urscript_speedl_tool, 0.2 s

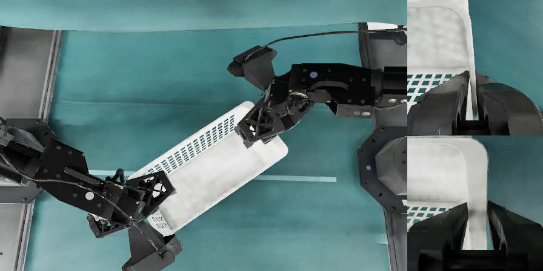R 124 648 205, -9 100 -4, 84 10 53, 17. L -120 657 54, 6 100 4, -85 7 -52, 2. Camera 805, -1 96 29, 100 1 0

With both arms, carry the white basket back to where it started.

speedl(in_tool([-0.048, -0.027, 0.057, 0.00, 0.00, 0.00]), a=5) # right
rq_move(255) # right
speedl(in_tool([0.049, 0.033, 0.055, 0.00, 0.00, 0.00]), a=5) # left
rq_move(255) # left
